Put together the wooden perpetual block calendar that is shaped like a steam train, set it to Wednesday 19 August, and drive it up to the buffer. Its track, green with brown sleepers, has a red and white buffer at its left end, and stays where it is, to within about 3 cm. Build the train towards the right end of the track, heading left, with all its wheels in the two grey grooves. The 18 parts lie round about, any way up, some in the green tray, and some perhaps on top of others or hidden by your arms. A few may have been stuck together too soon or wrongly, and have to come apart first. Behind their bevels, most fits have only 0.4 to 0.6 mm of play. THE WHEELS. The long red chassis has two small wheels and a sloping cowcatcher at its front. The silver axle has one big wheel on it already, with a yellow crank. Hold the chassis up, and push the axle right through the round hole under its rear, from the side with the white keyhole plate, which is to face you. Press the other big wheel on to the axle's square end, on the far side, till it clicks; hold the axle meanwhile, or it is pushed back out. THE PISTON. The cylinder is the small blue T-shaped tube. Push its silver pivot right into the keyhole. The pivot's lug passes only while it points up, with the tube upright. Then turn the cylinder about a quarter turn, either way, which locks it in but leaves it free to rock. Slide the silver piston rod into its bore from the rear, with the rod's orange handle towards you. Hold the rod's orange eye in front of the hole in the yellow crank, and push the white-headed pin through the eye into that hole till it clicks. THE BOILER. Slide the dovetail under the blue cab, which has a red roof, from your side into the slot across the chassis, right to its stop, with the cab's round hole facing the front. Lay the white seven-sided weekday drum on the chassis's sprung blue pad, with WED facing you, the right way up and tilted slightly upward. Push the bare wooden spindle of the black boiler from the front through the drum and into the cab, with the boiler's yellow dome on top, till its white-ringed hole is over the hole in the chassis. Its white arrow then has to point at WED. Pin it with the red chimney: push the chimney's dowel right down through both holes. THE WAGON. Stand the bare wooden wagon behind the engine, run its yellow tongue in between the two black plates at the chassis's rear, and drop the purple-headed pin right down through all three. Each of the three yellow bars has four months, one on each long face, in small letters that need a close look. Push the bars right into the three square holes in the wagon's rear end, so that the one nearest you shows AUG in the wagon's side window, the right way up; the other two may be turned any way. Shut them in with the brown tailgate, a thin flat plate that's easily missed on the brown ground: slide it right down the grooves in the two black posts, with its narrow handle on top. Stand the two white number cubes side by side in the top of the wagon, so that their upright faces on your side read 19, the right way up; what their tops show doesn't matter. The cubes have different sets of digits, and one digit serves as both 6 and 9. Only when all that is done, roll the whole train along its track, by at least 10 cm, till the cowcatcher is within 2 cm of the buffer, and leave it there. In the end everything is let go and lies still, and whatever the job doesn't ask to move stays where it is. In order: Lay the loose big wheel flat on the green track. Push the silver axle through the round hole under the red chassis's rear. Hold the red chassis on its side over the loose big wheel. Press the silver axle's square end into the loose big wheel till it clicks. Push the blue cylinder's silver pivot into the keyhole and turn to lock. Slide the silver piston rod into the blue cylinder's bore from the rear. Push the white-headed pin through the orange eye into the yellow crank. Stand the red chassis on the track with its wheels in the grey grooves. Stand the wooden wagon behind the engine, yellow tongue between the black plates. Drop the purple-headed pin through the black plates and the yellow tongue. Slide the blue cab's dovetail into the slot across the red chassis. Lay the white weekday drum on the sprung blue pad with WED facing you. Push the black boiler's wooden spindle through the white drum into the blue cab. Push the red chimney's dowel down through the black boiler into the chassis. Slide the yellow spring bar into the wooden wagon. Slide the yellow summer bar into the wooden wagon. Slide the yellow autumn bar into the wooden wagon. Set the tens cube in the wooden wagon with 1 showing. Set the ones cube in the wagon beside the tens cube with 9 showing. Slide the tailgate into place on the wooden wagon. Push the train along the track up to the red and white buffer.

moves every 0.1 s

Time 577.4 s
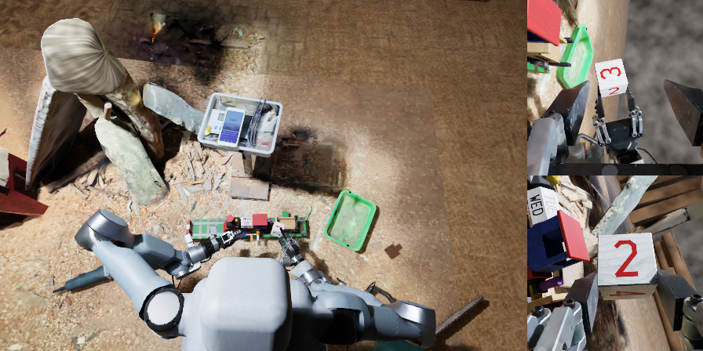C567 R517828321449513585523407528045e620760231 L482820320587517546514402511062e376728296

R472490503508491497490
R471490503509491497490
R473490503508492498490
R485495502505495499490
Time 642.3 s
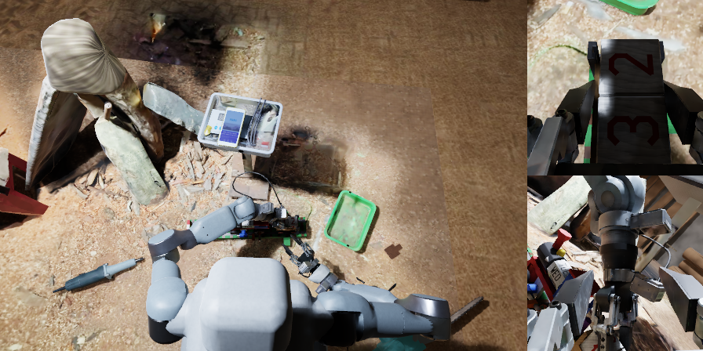C567 R526820310431498572556435552057e627748235 L537858340571571500503497400052e412779289

L502498498
L502498498
L501498499
L501498499
L501498499
L502498499
L502498499
L502498499
L502498499
L502498499
L501498499
L501498499
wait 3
R514506501498499495491 L495494500
R528512502496498491491 L490489500
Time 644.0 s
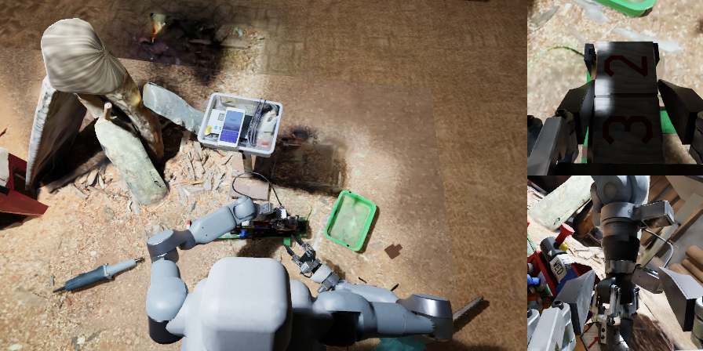C567 R530822310430503572552434554053e628745235 L536856340571570500503497400052e411779289

R535513503496498489493 L488486501
R522508501497498493500 L493489501
R522508501497498493500 L495486502
R527511501496498491500 L494484501
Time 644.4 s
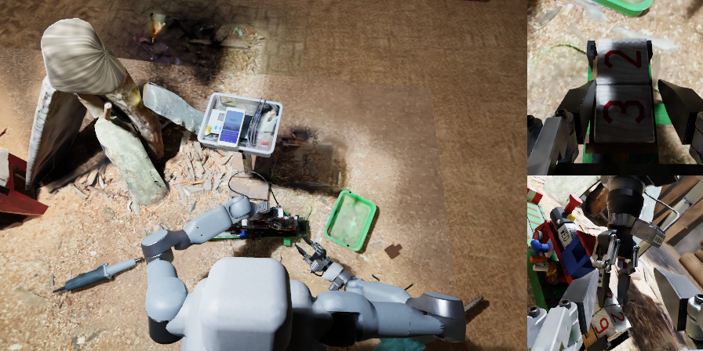C567 R541827310429516569542431559049e631736236 L532852339571571500503496400052e407777288

R535513503496498489500 L493481502
R523509502497499492500 L496486501
R523509502497499492500 L499493501
R528511501496498491500 L500497501
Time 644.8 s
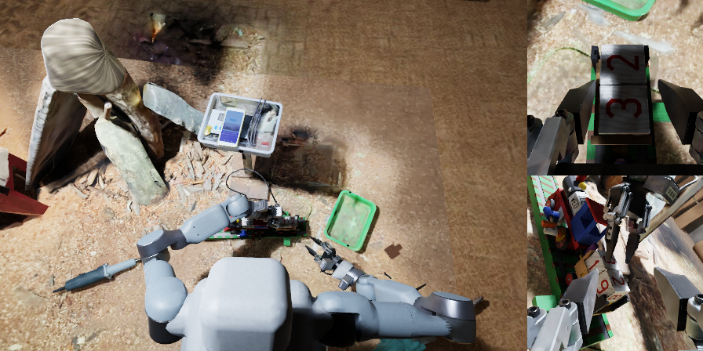C567 R552832310431529566532430564049e633728236 L531848339571570500503497400052e404776288

R536512503496498489500 L499499502
R524508504498498492500 L500499502
R523507504498498493500 L500499502
R528511503496498491500
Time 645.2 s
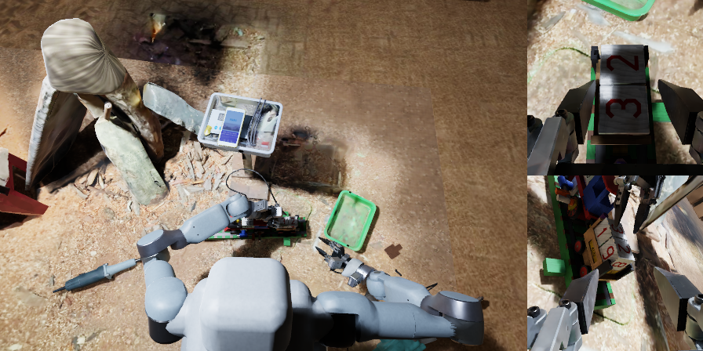C567 R563836310433541562521430569049e634722235 L531848339571570500503497400052e404775288

R537513504496499489500
R524507505498499492500
R524508504498499492500
R529511504496498491500
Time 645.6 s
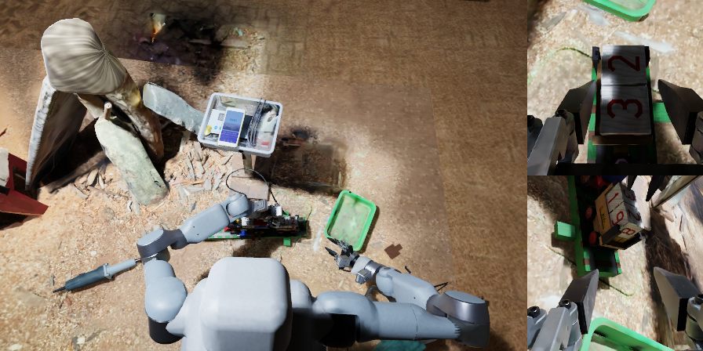C567 R574841310438553558510432573049e634718235 L531848340571570500503497400052e404775289

R537513504496498489500
R525507505498499492500 Le498496504
R524508504498499492500 Le498495504
R529510503496498491500 L498501500
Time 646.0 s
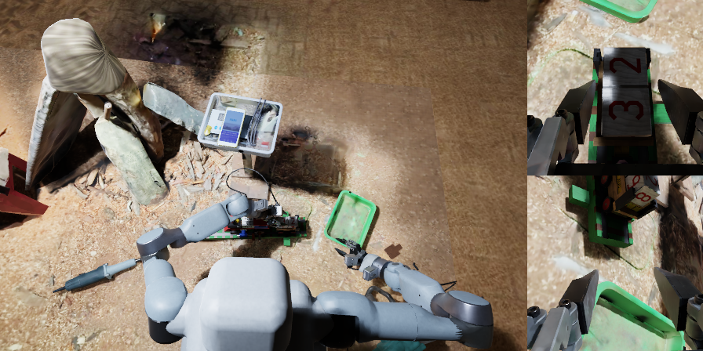C567 R585845310443563553500436577049e634715235 L531847340571570500503497400052e404774290

R537512505496498489500 L499502499
R526507506498499492500
R524508505498499492500
R529511503497498490500
